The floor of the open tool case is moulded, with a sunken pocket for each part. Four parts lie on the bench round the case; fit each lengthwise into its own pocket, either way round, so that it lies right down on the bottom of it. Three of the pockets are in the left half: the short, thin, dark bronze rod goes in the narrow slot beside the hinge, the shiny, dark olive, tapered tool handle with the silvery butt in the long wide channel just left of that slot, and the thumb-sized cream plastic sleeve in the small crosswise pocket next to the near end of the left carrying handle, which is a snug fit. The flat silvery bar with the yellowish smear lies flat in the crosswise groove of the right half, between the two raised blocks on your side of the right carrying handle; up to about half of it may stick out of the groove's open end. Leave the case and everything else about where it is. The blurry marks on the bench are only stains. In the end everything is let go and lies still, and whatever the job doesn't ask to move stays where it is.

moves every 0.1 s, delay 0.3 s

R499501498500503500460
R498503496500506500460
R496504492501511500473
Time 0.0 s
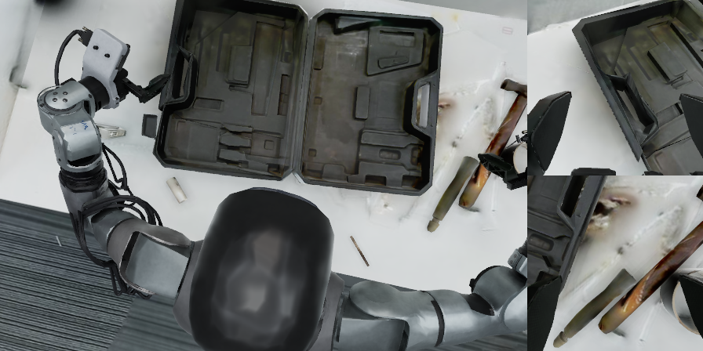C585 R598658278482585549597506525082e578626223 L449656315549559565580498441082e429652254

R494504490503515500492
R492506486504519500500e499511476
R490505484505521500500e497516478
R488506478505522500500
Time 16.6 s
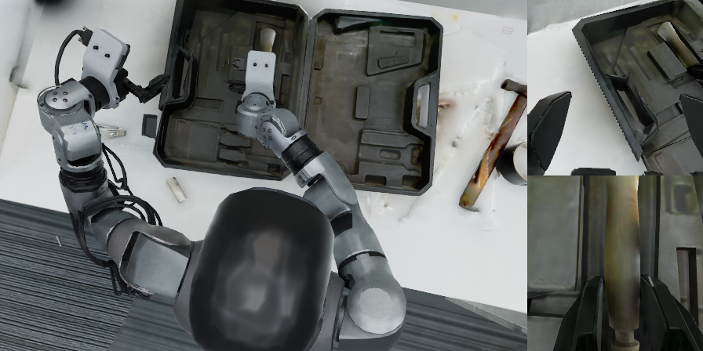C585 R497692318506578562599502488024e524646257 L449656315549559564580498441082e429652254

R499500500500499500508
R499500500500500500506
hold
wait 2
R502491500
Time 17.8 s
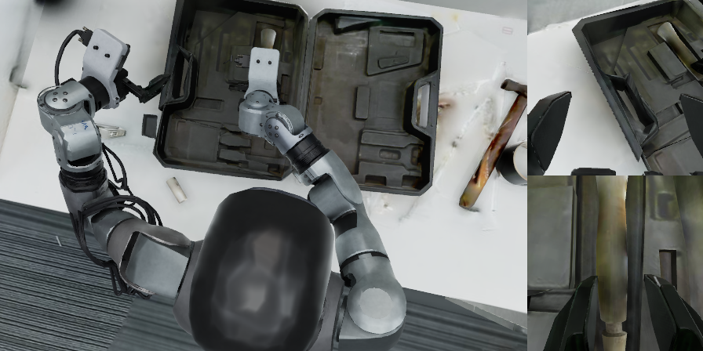C585 R499687317507579561599501487031e528646257 L449656315549559564580498441082e429652254

R514477474508480516500
R514480471511482517500
R514480470514485517500
R506482481511490512500e521511471
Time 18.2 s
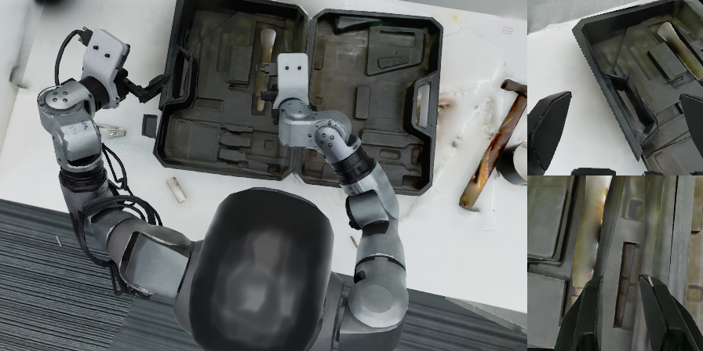C585 R509679309484576563599514507023e545651251 L450656315549559564580498441082e429652254

R507480483513494511500e516510468
R510482478514495512500
R517485477514497509500
R513482477514497508500
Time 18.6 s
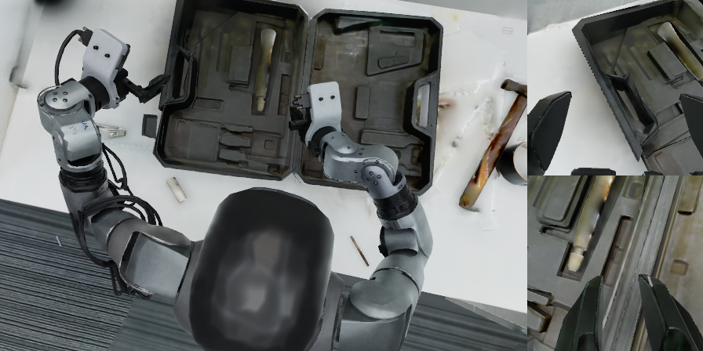C585 R513676300464565567593529523023e558655237 L450656315549559564580498441082e429652254

R514484474513497507500
R518487469512497505500
R510486482510498503500
R510487482509497501500
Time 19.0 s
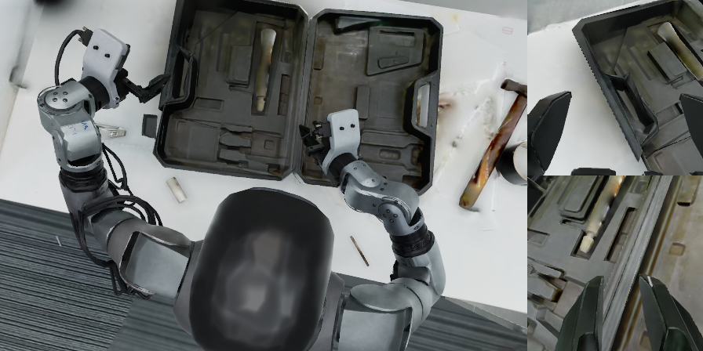C585 R520675289456554572590535528023e563656222 L450656315549559564580498441082e429652254

R512492475507497500500
R518496465506496498500
R510491480507497498500
R511492481506496496500
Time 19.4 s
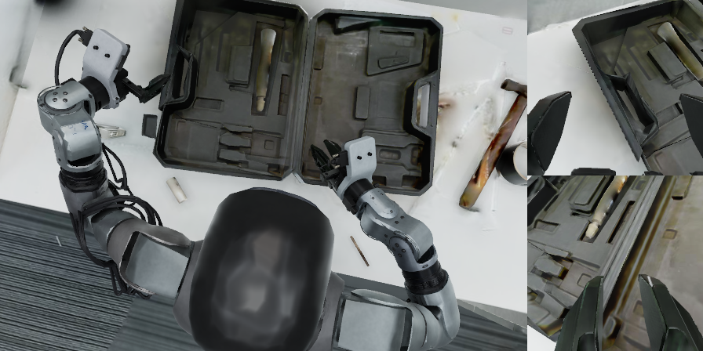C585 R524674279453549574588535533023e566653207 L450656315549559564580498441082e429652254

R512496475504495495500
R517500465502495493500
R510495480504496495500
R510496480504495493500e498472480
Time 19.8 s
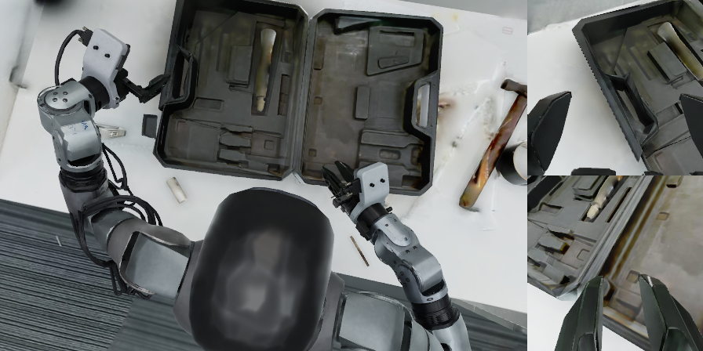C585 R529675269452549573588531536023e566646194 L450656315549559564580498441082e429652254

R512500474502494492500e495468478
R516504464500494490500
R511499479503496493500
R511500478502495491500
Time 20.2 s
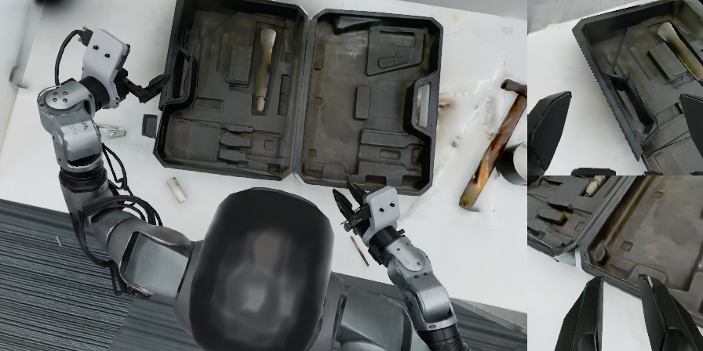C585 R533675261453551572588525540023e564638186 L449656315549559564580498441082e429652254

R513504472500495490500
R516507465498495489500
R511504477500495492500e491481491
R509504480500495492500e493484494
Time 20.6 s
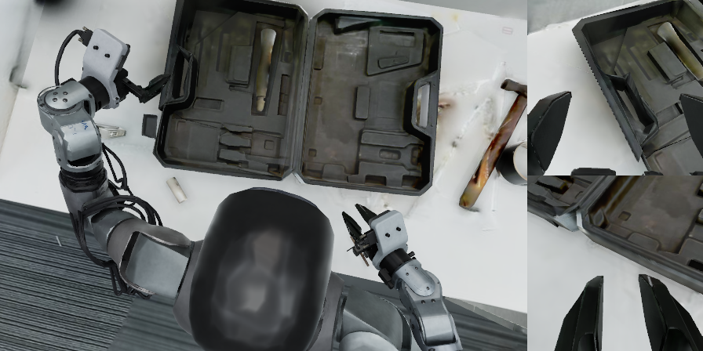C585 R538677251454556569588517544023e561629178 L450656315549559564580498441082e429652254

R507505480499496493500
R508506478498498493500
R507505481498498495500
R505505484498498496500
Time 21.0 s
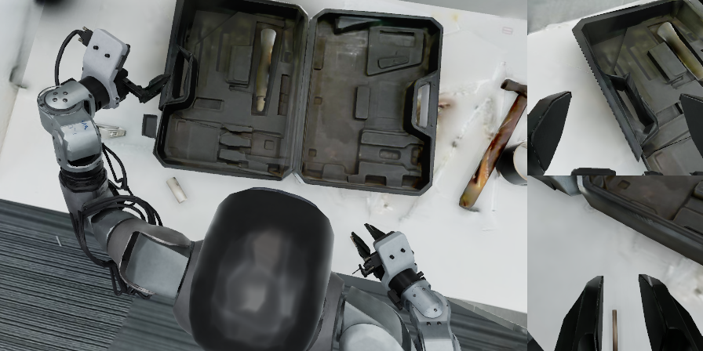C585 R542679243457561567587508548023e557622175 L450656315549559564580498441082e429652254

R503503489499498497500
R502504490
R501505489498499498500
R501506488497500498500
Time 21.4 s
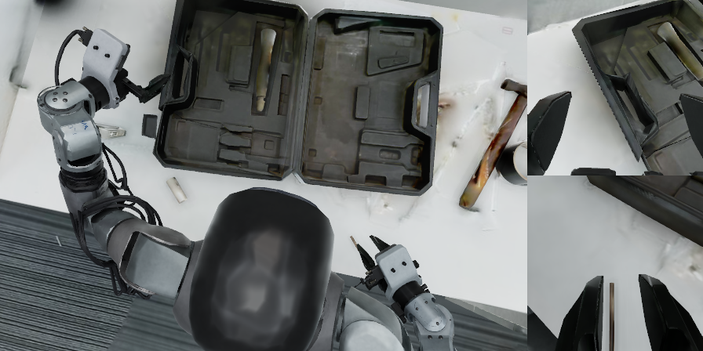C585 R545680238460564566586502550023e554620173 L450656315549559564580498441082e429652254

R501506488497500498500
R502506488
R501505490
R499503491
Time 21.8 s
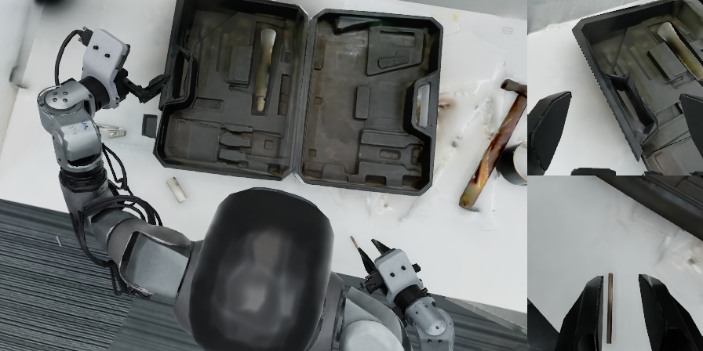C585 R546682236462565565586500551023e553620172 L450656315549559564580498441082e429652254

R498501493
R498501494
R498501494
R498501494
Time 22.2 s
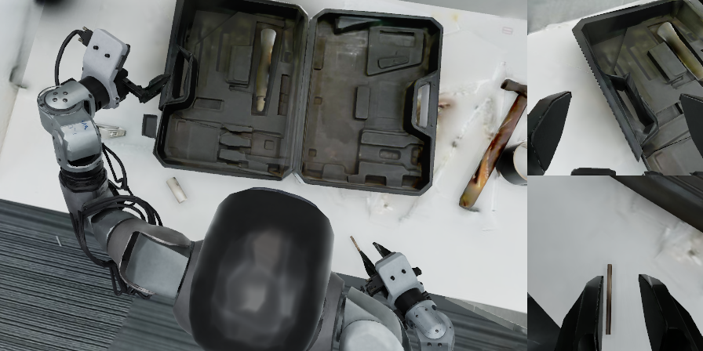C585 R546683235463566565586499551023e552620172 L450656315549559564580498441082e429652254

R498501494
R498501494
R498501494
R498501494
R498501494
R499501496
R499500498
hold
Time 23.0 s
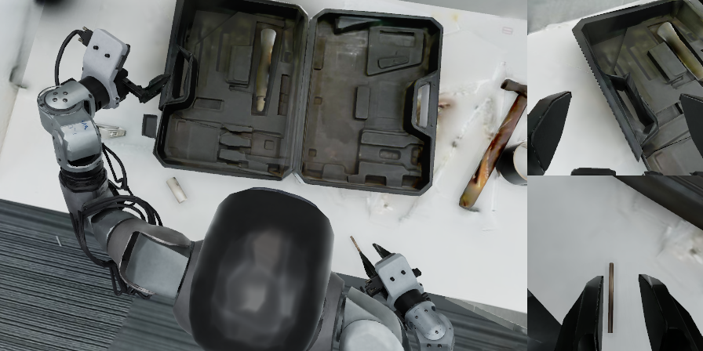C585 R546683234463566565586499551023e552620172 L450656315549559564580498441082e429652254

hold
hold
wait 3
R500503499
R499506499
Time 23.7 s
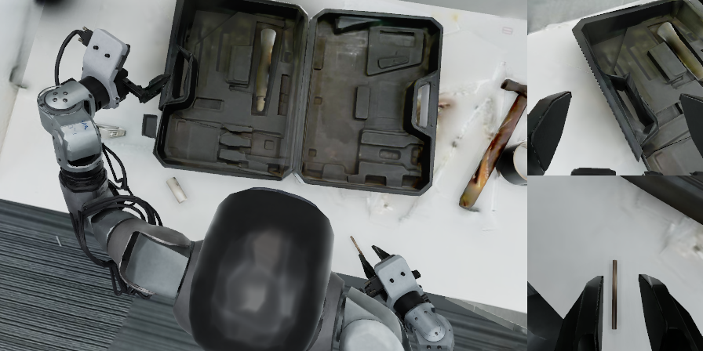C585 R546683234462567564586500551023e552620172 L450656315549559564580498441082e429652254

R499507498
R499508499
R499508499
R500508499
R500508499
R500509499
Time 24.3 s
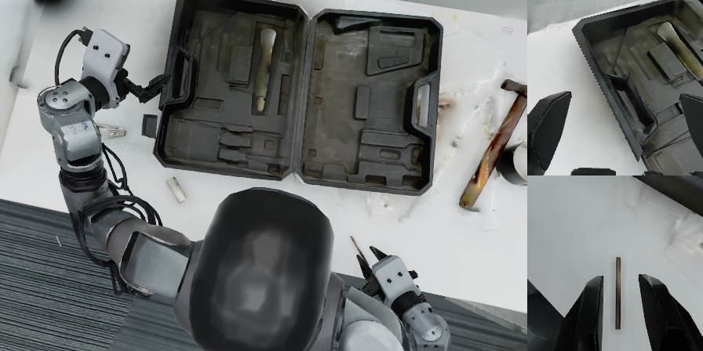C585 R545685233462567564586500551023e552621172 L450656315549559564580498441082e429652254

R499508500
R499508499
R499508499
R500508500
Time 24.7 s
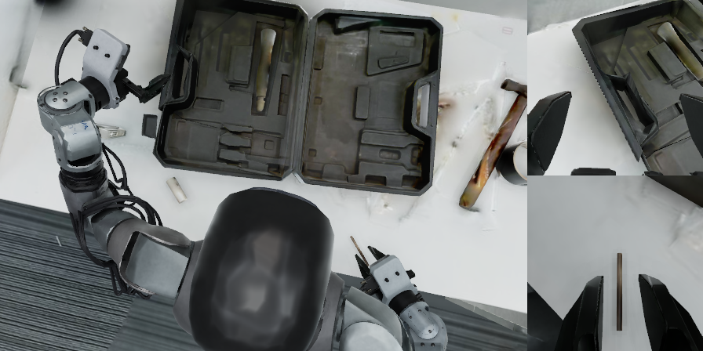C585 R545688233462567564586500551023e552624172 L450656315549559564580498441082e429652254

R500508500
R500509500
R500508499
R500507500
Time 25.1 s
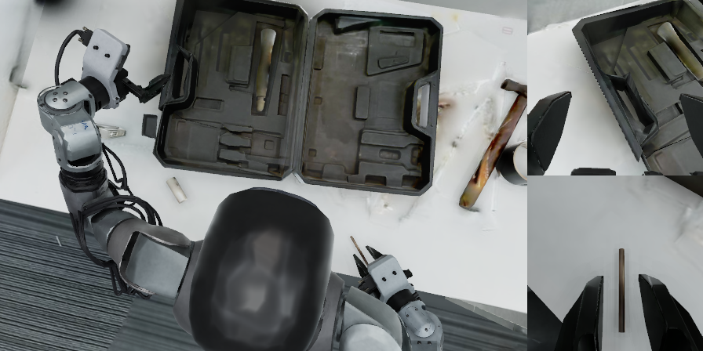C585 R545690233462567564586500551023e552626172 L450656315549559564580498441082e429652254

R500507500
R500506500
R500506499
R499505500
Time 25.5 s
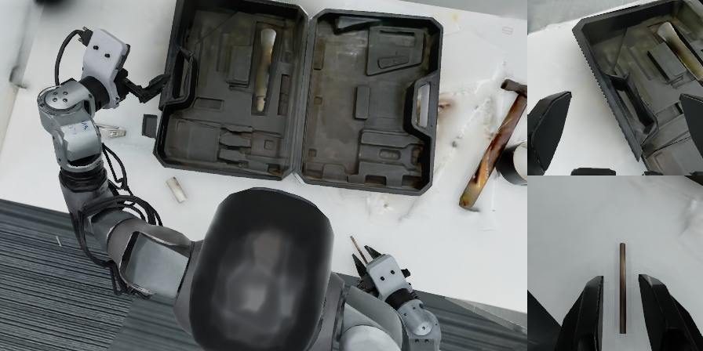C585 R545693233462567564586500551023e552628172 L450656315549559564580498441082e429652254

R499504500
R499504500
R499505499
R500500500
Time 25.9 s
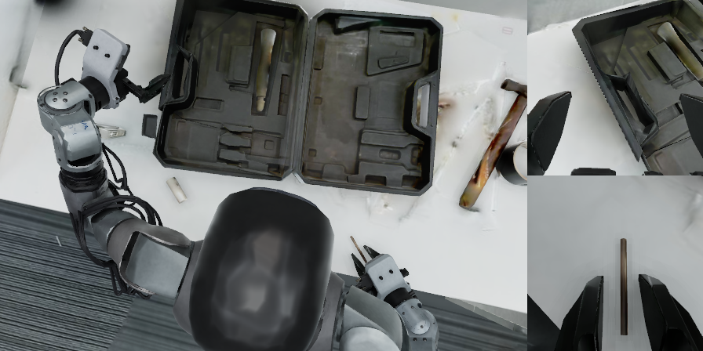C585 R545695233462567564586500551023e552630172 L450656315549559564580498441082e429652254

R500500500500500500500
hold
hold
R501501500500500500477
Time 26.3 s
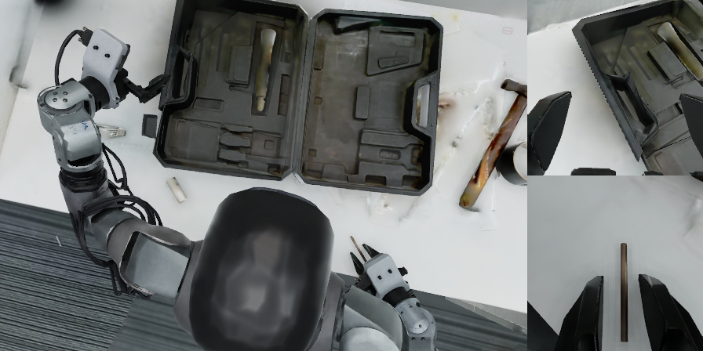C585 R544695233462566565586500551023e551630173 L450656315549559564580498441082e429652254

R501501500500500500477
R501501500500500500489
hold
hold
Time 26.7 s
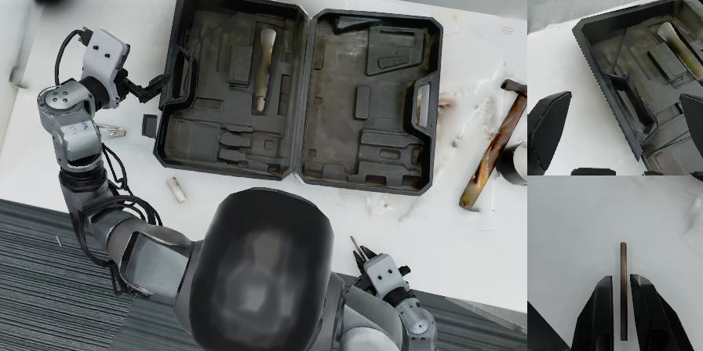C585 R545695234462566565586499551004e551630173 L450656315549559564580498441082e429652254

hold
R500493500
R500485500
R497473513502502504497
R495466527505503508497
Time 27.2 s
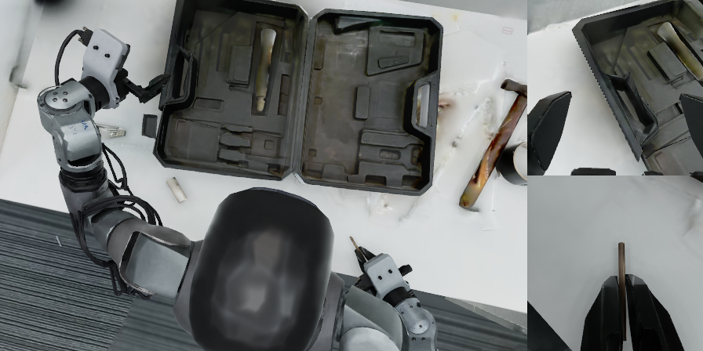C585 R545695233462566565586500551004e552629173 L450656315549559564580498441082e429652254

R492468536505505511497
R491472537505506511497
R490476538505507511497
R489478537504507511497
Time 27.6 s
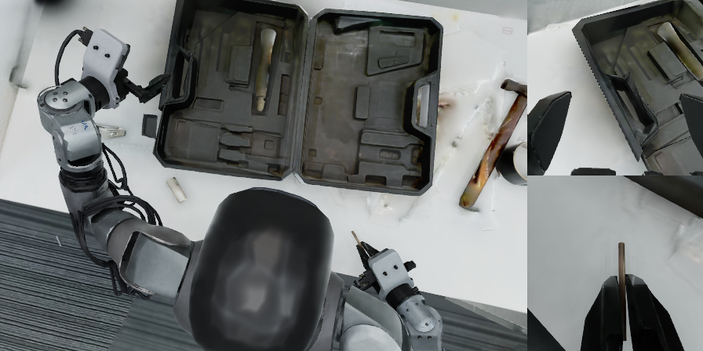C585 R543685239459562567587504549004e554627173 L450656315549559564580498441082e429652254

R488480537503507511497
R487482537502507511497
R486485536502507510497
R484488535501507509497
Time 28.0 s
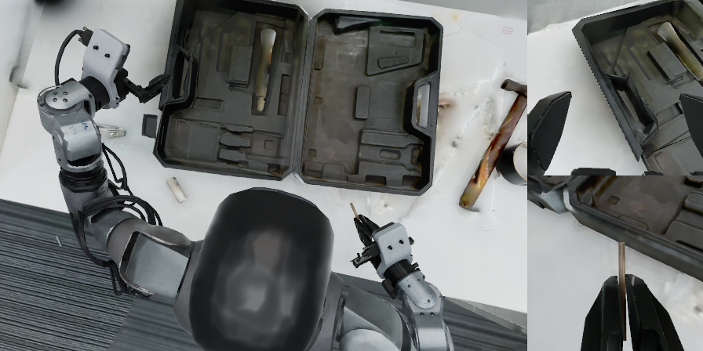C585 R541679251459553574590511543004e558631177 L450656315549559564580498441082e429652254

R483490535500507508497
R482493534498506506497e517524539
R481495533497506505497e514525544
R481498532496506504497
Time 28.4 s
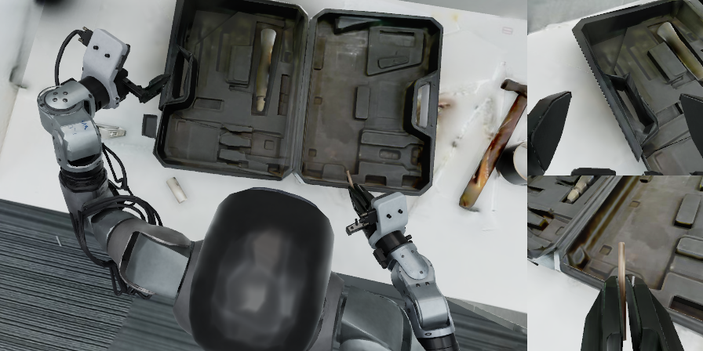C585 R536672267461545580592519534004e564640187 L450656315549559564580498441082e429652254

R480501532494507503497
R480505532493506501497
R479506531493506500497
R480509531492506498497
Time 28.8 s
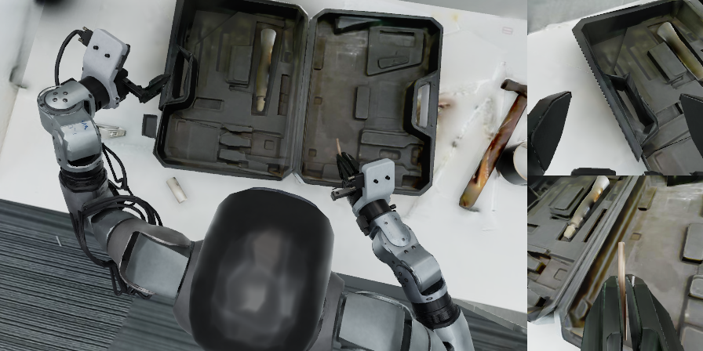C585 R530670281466544583594523526004e566650203 L450656315549559564580498441082e429652254

R480509532492507496497
R480509533492507494497
R479511532492508491497
R479512531492509489497
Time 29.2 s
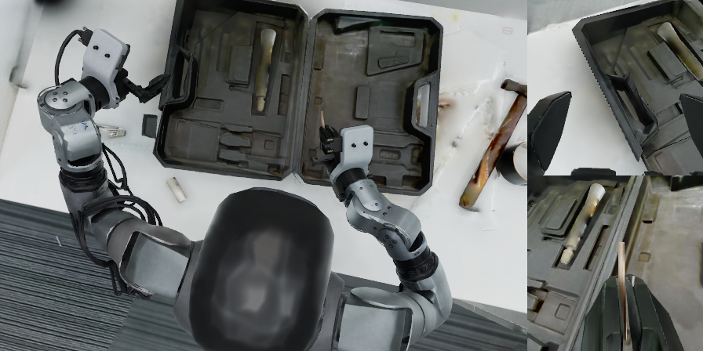C585 R523671293473550582596524516004e561657222 L450656315549559564580498441082e429652254

R482510527493508489497
R485509524495508488497
R488507521497508487497
R488505519498508488497
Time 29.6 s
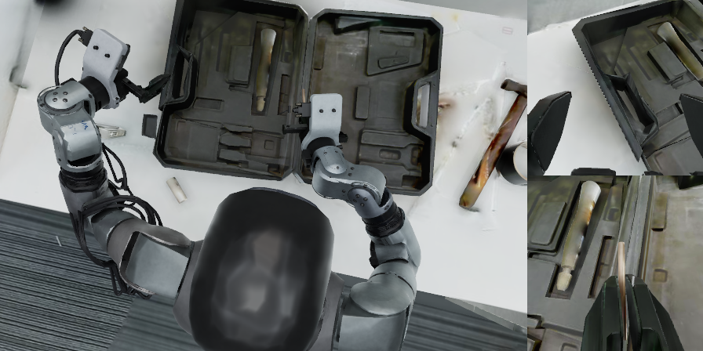C585 R514675303486560578598516505004e551659238 L450656315549559564580498441082e429652254

R494500514500505492497
R495499512500505493497
R494498511501504493497
R492497511501504493497
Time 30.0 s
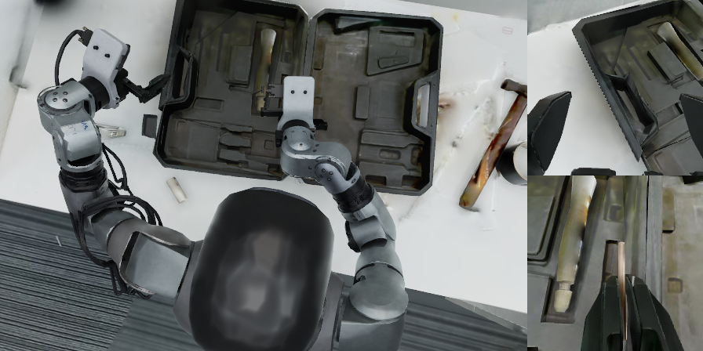C585 R510679308499566575600505497004e542658245 L450656315549559564580498441082e429652254

R494496510502503493497
R495494509503502496497
R496494508503501496497
R495495508503501496497
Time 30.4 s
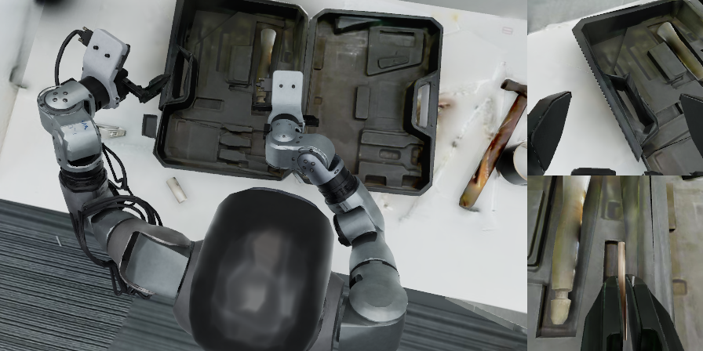C585 R509682310509568573600496491004e537657248 L450656315549559564580498441082e429652254

R493496508503501496497
R494495508503501497497
R496492507503500498497
R496490507504499499497
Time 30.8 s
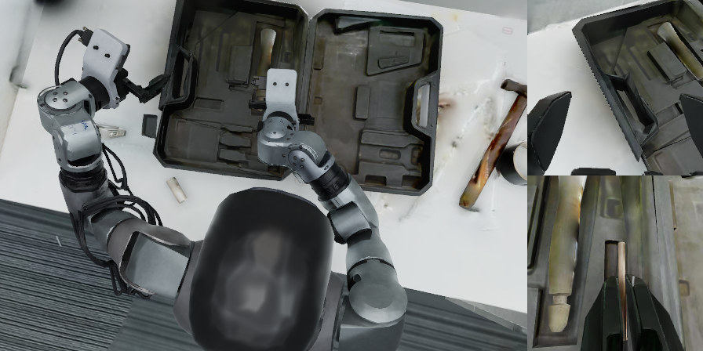C585 R508684311513568572599492489004e535656249 L450656315549559564580498441082e429652254

R496489506504499500497
R496489506504499500497
R496489506504499500497
R496489506504499500497
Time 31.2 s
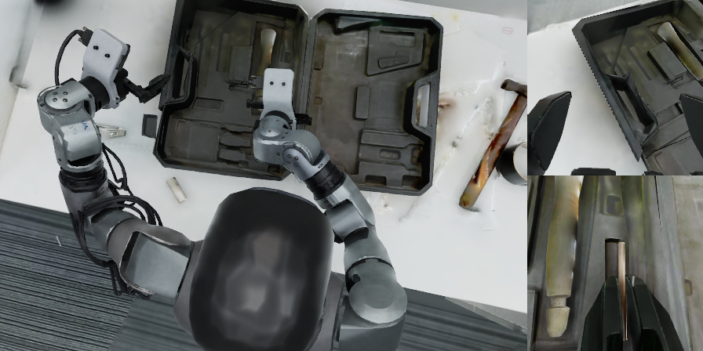C585 R508685312516568571599490488004e534656250 L450656315549559564580498441082e429652254

R496489506504499500497
R495489506504499500497
R496489506504499500497
R496492504
R497492504
R497492504
R497493503
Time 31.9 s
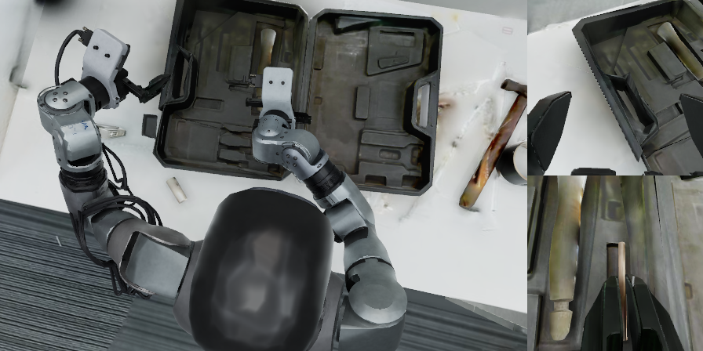C585 R508684312516567572599490488004e533655250 L450656315549559564580498441082e429652254

R497493503
R497493504
R497493504
R497492504
R497492503
R497492503
R497492503
R497493503
R497493503
R498494503
R498495503
R498495503
R498497502
R498499502
R498502502
R498504503
R498505503502501500497
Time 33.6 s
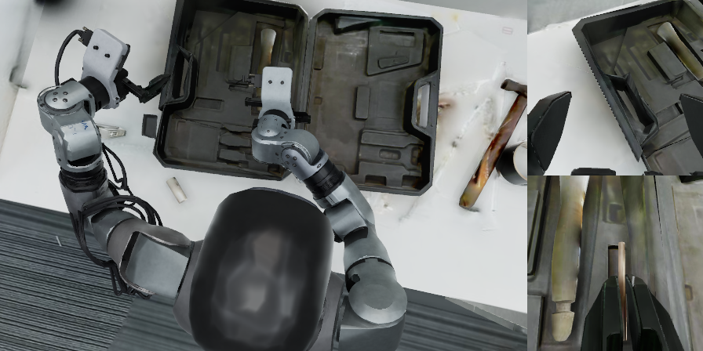C585 R507683312515566573599490488004e533655250 L450656315549559564580498441082e429652254

R497505503
R498505502
R498503502
R498503502
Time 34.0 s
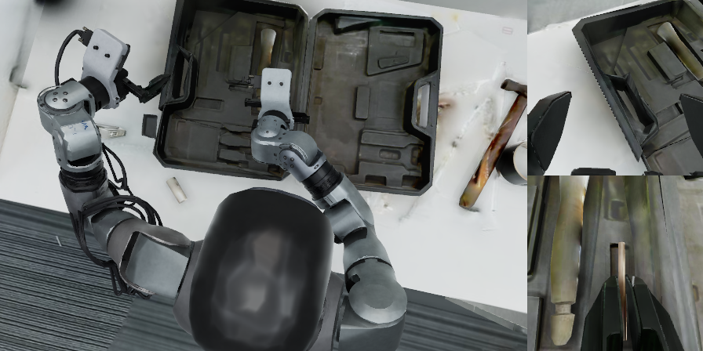C585 R507686313516566573599490487004e533656250 L450656315549559564580498441082e429652254

R498504502
R498504502
R498503502
R498501501
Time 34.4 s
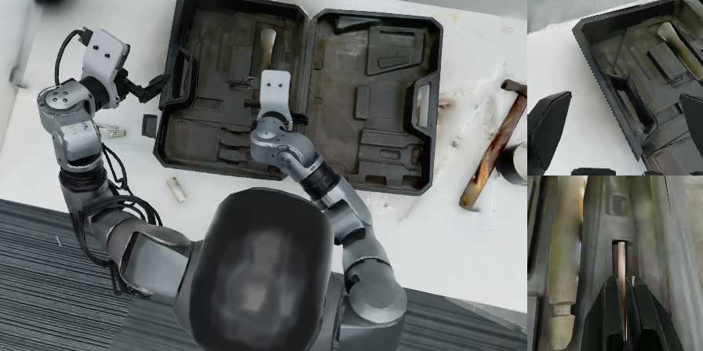C585 R507688313516566574599490487004e532656249 L450656315549559564580498441082e429652254

R499501501
R498499501
R499498502
R499498502
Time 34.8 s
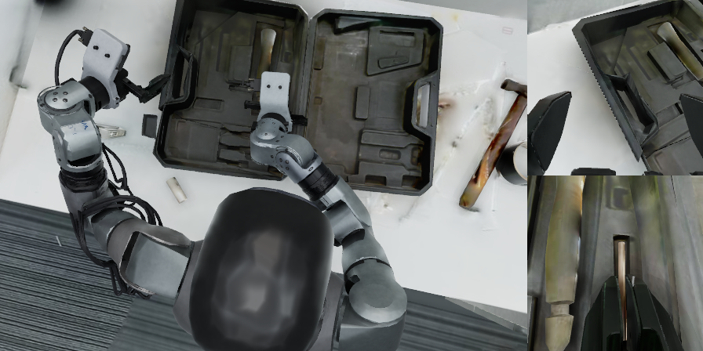C585 R507690313516566573599490487004e532657249 L450656315549559564580498441082e429652254

R499498502
R499498501
R499498501
R499498501
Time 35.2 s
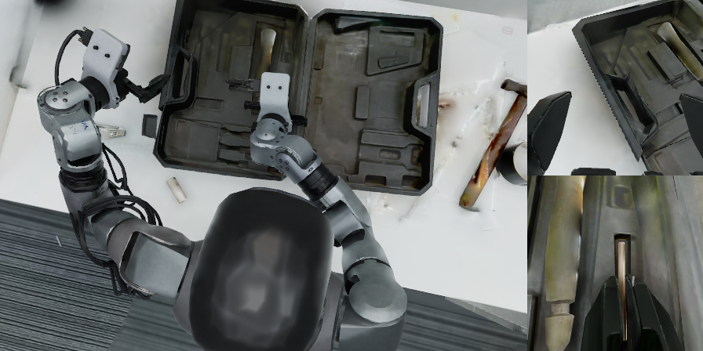C585 R507690313516566574599491487004e532657249 L450656315549559564580498441082e429652254

R499498501
R499498501
R499498501
R499498501
R499498501
R499498501
R499498501
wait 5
R500500500500500500514 L500496499503501500465
R500500500500500500507 L501492498505501501465
R500492500 L499489498511501501478
R500484500 L498489499515501501495
R510476500499497502500 L490494504516497500500
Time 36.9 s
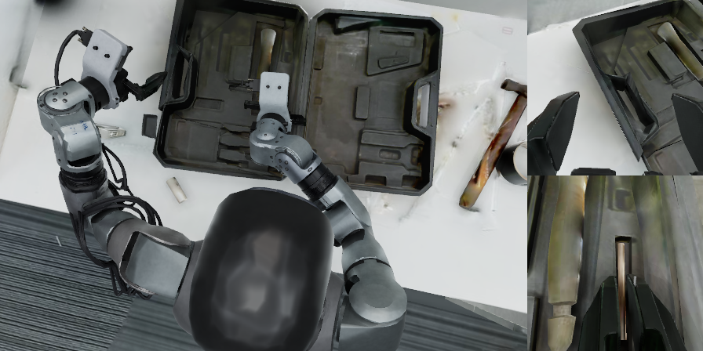C585 R507690313516565574599490487009e532656249 L449656315549558565580499440060e429652253

R520472499498494504500 L482495510517492500500
R520478499498495503500 L483498510512491500500
R520482494500493505500 L481502511507489500500
R527485491501492505500 L479506513503487499500
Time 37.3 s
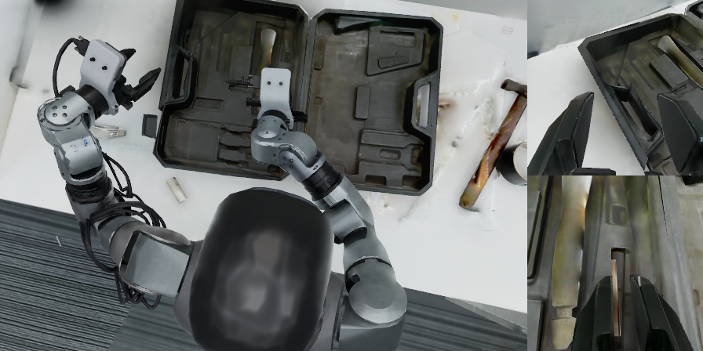C585 R509684314515565575599490489011e534656249 L449653315550547573580507441047e431656250

R537484490502491506500 L478509516501486497500
R532486486503490506500 L479509516500486496500
R533488482505492506500 L479510515498486496500
R532489480506493506500 L480511514497485496500
